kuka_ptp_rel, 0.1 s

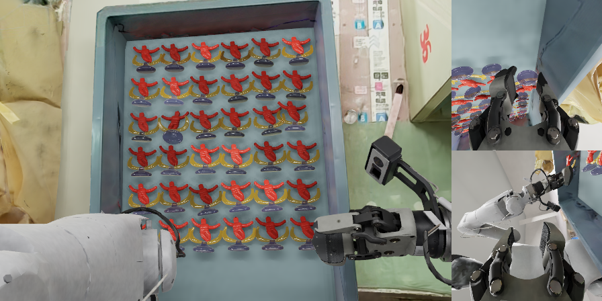R joints -7 -31 -26 -98 88 -21 51, 330 -59 247, 0 100 0, -34 0 -94, 46. L joints -39 -99 80 -115 74 -19 -1, 307 234 89, 6 26 -96, -8 96 25, 32. Camera 290 -6 897, 23 10 -97, 1 -99 -11

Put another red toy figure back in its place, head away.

R: GRIP(46.0)
L: PTP_REL {A1 2.25, A2 1.29, A3 -0.39, A4 1.11, A5 1.06, A6 -0.87, A7 -1.68}
L: GRIP(26.7)
